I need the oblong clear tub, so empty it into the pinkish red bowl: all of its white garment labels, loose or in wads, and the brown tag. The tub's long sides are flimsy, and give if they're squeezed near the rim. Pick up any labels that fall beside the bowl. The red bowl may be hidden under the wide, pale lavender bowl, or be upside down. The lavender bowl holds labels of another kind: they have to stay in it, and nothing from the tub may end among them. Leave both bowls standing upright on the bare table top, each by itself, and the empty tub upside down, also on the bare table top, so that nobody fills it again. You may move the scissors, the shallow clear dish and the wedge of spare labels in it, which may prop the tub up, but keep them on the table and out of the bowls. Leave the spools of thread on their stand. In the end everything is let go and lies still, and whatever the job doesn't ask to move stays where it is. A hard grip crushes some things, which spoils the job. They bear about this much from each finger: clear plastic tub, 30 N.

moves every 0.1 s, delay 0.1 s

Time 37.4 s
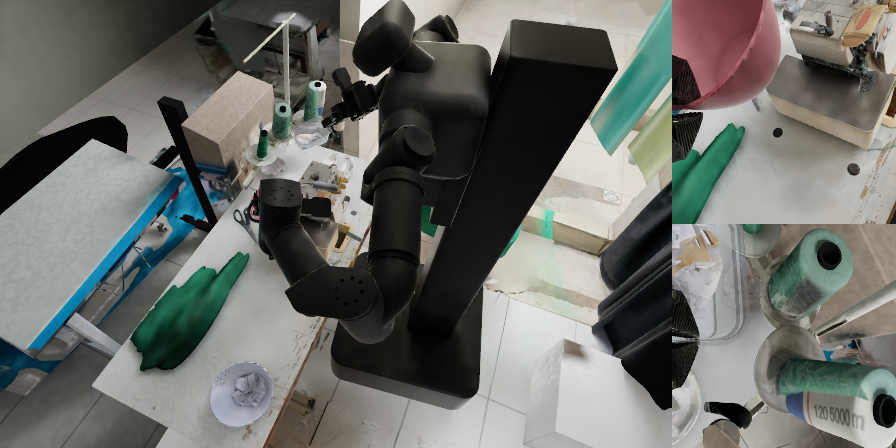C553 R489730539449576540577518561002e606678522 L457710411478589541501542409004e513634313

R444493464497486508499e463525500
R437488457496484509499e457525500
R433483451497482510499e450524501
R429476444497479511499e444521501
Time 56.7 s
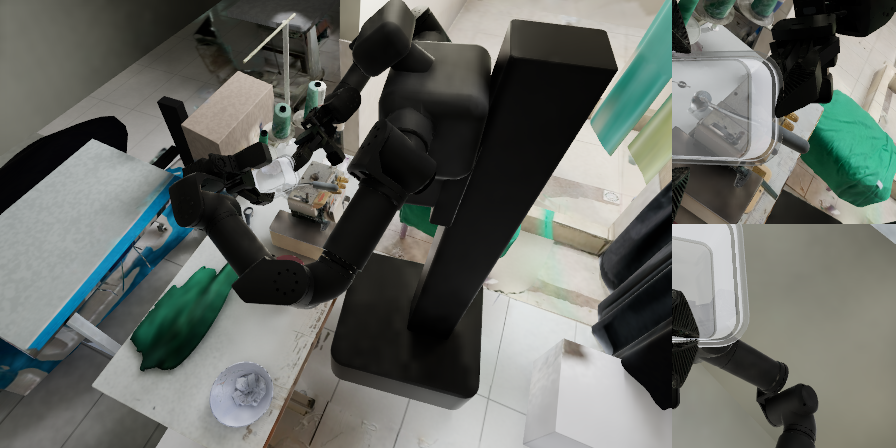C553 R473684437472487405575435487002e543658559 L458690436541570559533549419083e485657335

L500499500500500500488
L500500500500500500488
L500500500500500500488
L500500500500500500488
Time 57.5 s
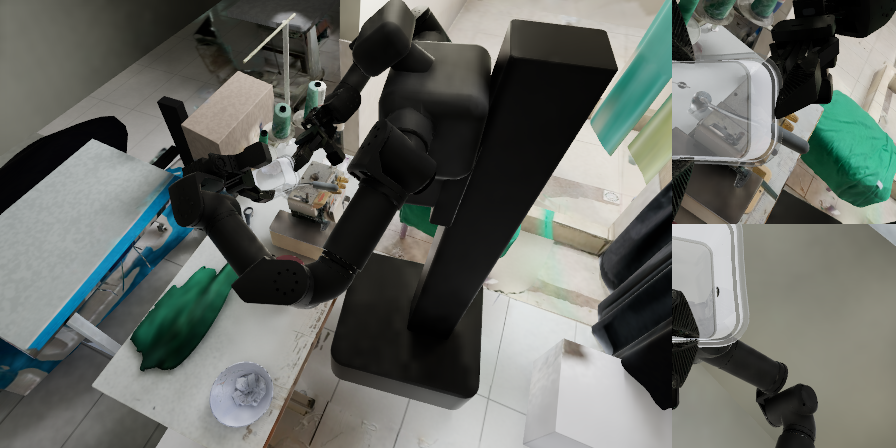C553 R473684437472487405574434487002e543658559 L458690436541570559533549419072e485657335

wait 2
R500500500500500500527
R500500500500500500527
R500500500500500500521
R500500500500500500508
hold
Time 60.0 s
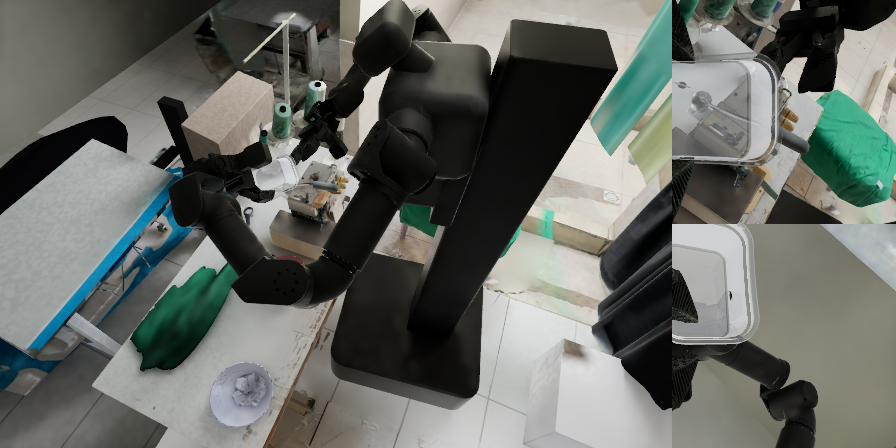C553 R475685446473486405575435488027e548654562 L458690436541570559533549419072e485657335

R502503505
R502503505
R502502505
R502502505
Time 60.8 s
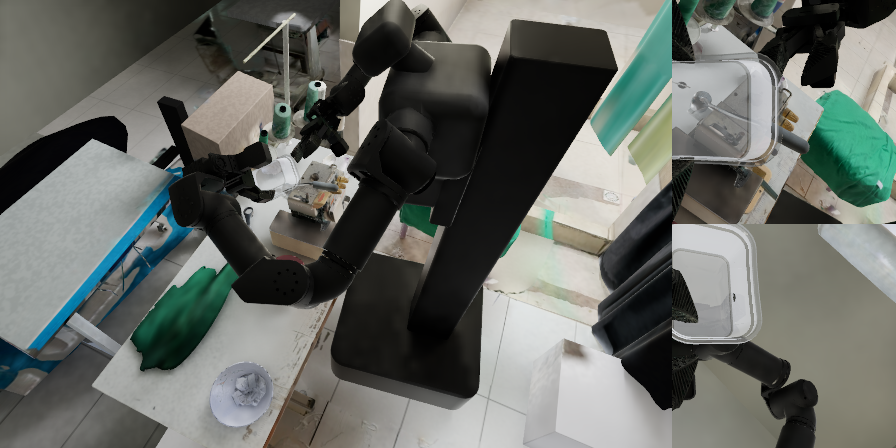C553 R476685449472487405575435488027e550653563 L458690436541570559533549419072e485657335

R501502501
R501502501
R501502501
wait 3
L497505499499499500500e500501501
L489517497497496500500e501503501
L478535494494491500500e502506502
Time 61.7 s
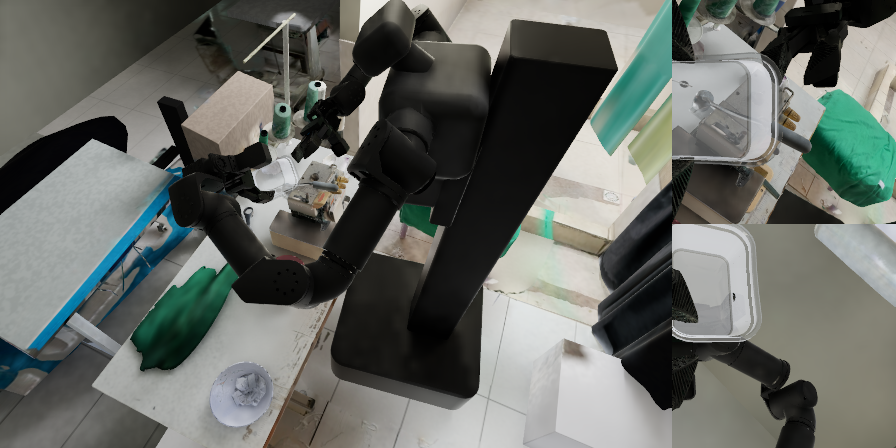C553 R476686449472487405574434487027e550653563 L457691435540570559533549419072e485658335

L471554488491487501500e504509502
L467569480488485501500e506512502
L466582470485483501500e507514503
L467591459483483502500e508515503
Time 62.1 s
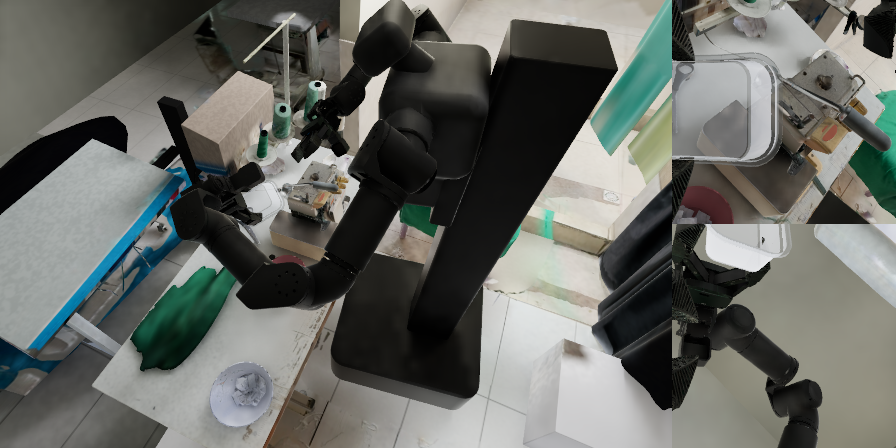C553 R476686449472487405575435487027e550653563 L443715429525580554548539421072e487661336

L473595447481484503500e509515503
L480596437480486504500e511515503
L489592430479488504500e511515503
L498585425479490504500e511514503
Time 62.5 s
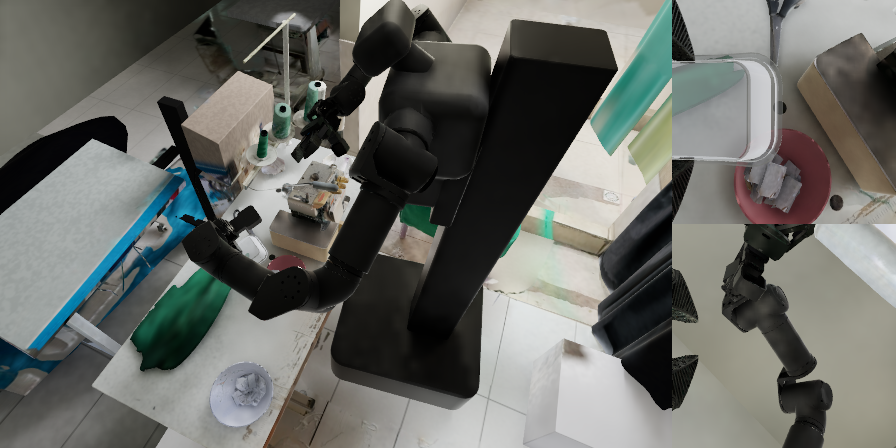C553 R476686449472487405575435487027e550653563 L430753406508594534563522425072e491667337

L505573427480494503500e511513502
L510561432482496502500e509511503
L510547443485498503500e508509502
L510534455488499502500e507507501
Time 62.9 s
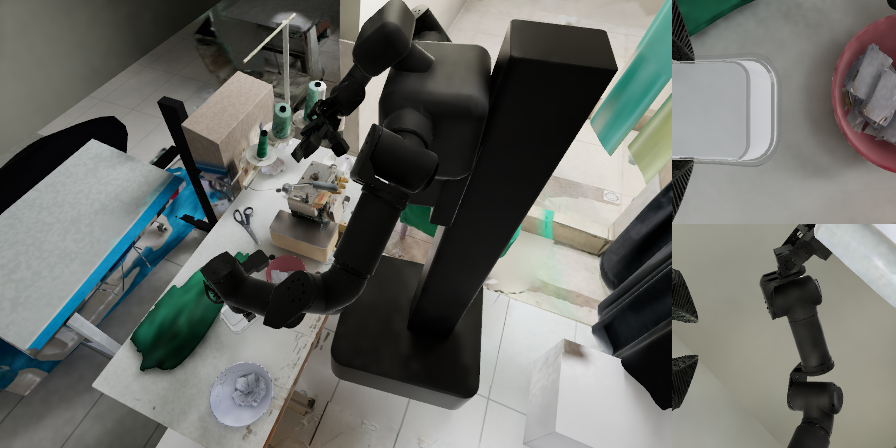C553 R476686449472487405575435487027e550653563 L430780377499600507568506427072e495672338

L508520474494500500500e504504501
L505508491e501502501
L502502498
hold
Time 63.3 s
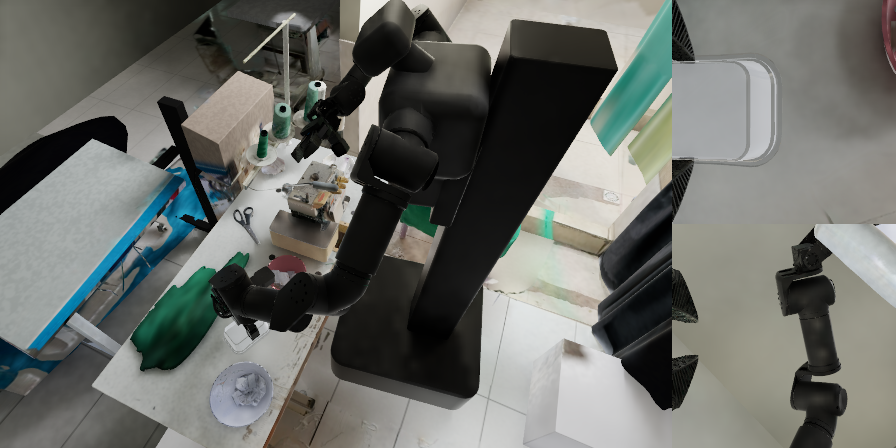C553 R476686449472487405575435487027e550653563 L432787367498600499568500427072e496673338

hold
hold
L500501500499500500517
L500501500499500500517
L500500500500500500514
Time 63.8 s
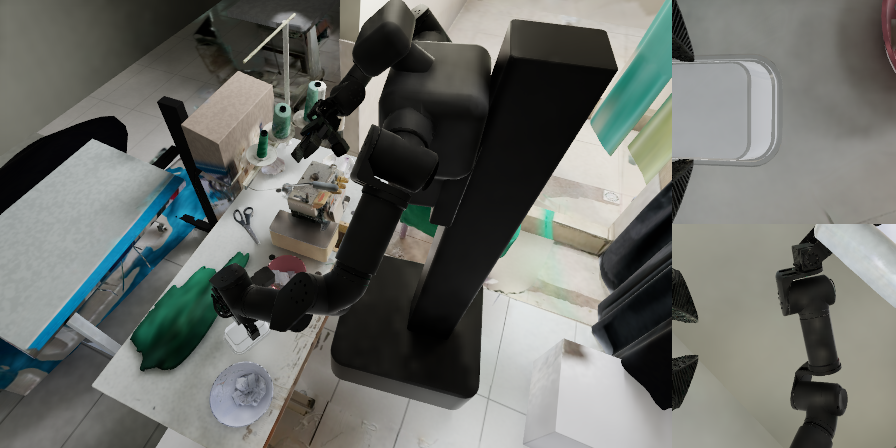C553 R476686449472487405575435487027e550653563 L432788367498600498568500427079e496673339

L500500499500500500506
hold
hold
hold
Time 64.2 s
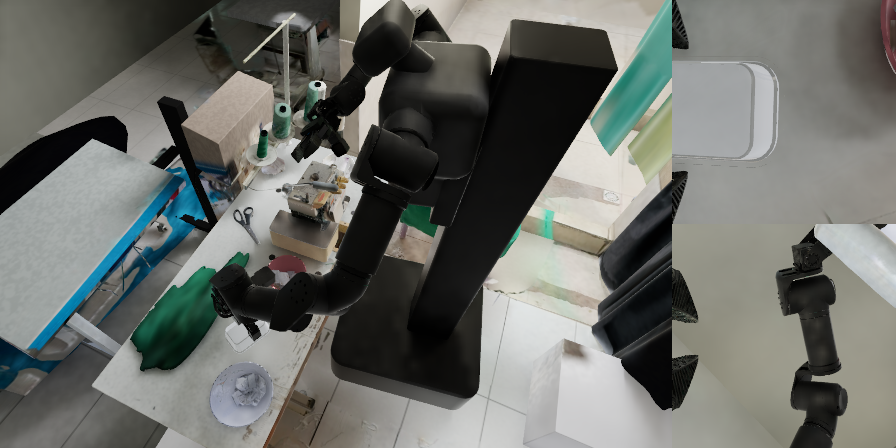C553 R476686449472487405575435487027e550653563 L432788367498600499568500427089e496672338

hold
L501475500
L501451501
L497440501
L500442502
L500466502
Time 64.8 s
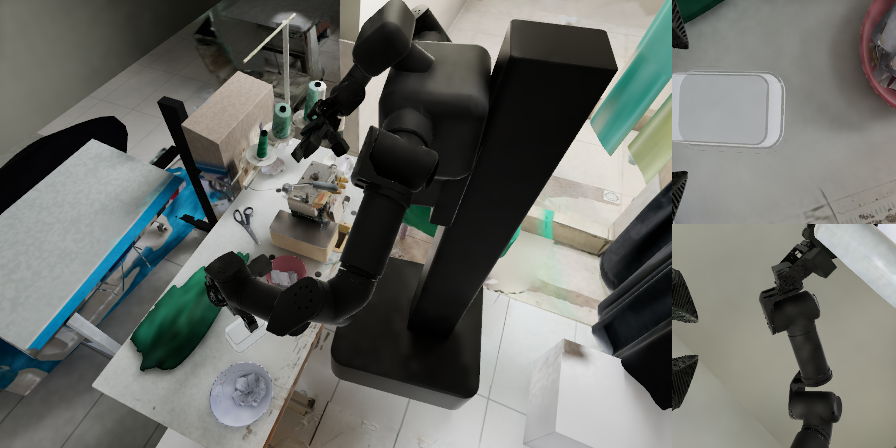C553 R476686449472487405575435487027e550653563 L433769367499600498569499427089e498665330

L499490502
L503501501
hold
hold
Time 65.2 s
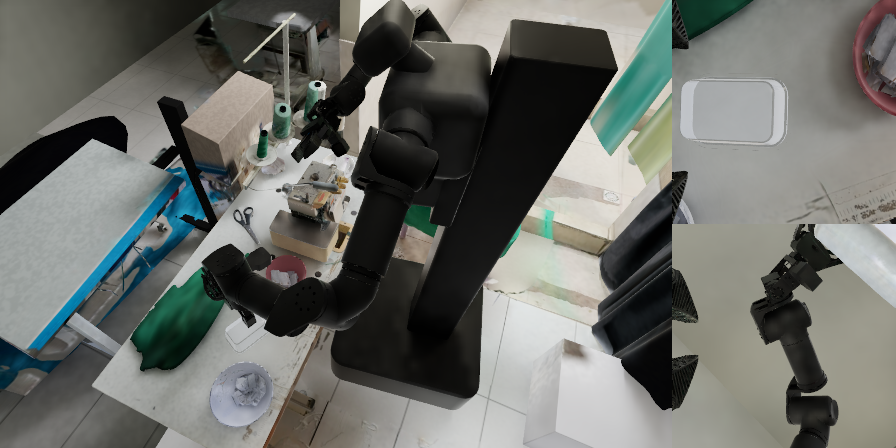C553 R476686449472487405575435487027e550653563 L432763368498600498568500427089e499661327

hold
hold
hold
hold
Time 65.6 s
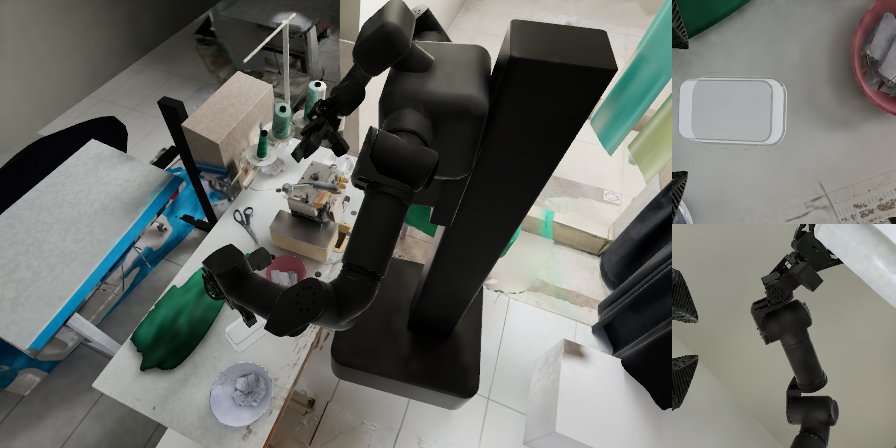C553 R476686449472487405575435487027e550653563 L433763368498600498568500427089e499661327

hold
hold
hold
hold
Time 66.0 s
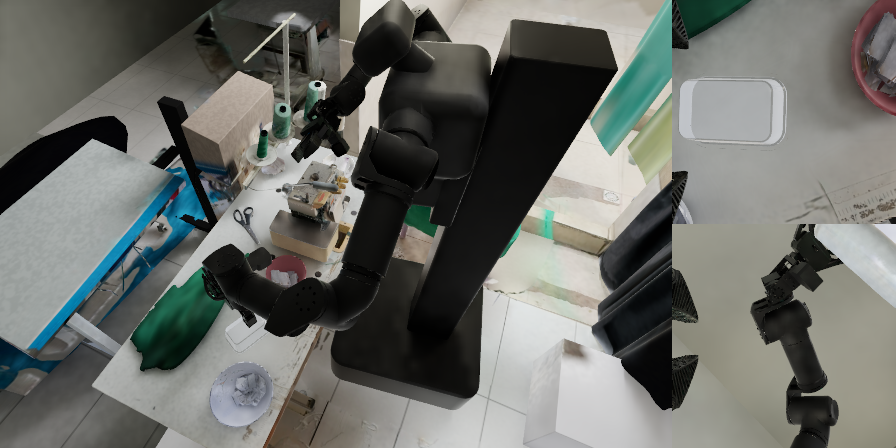C553 R476686449472487405575435487027e550653563 L433763368498600498568500427089e499661327

hold
hold
hold
hold
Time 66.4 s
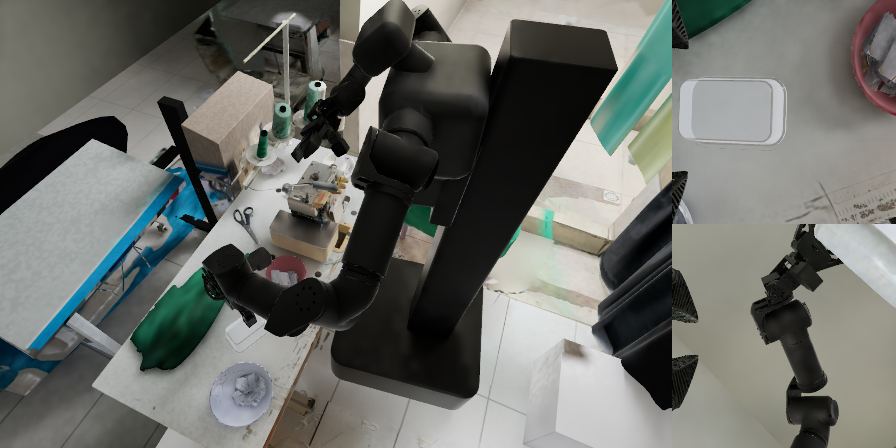C553 R476686449472487405575435487027e550653563 L433763368498600498568500427089e499661327

done
